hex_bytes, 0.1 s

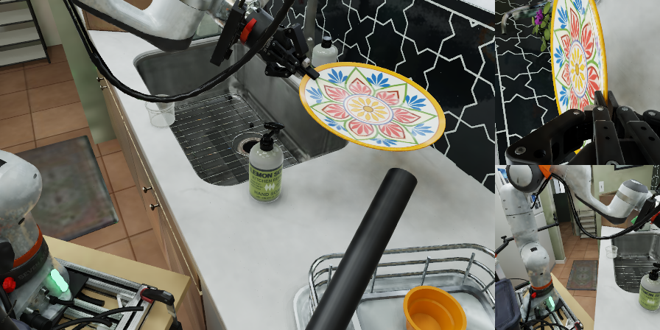R 125 399 715, 74 42 -52, -35 91 24, 6. Camera 884, 0 67 74, 100 0 0

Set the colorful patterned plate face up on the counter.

80481A8617FB819814FFF
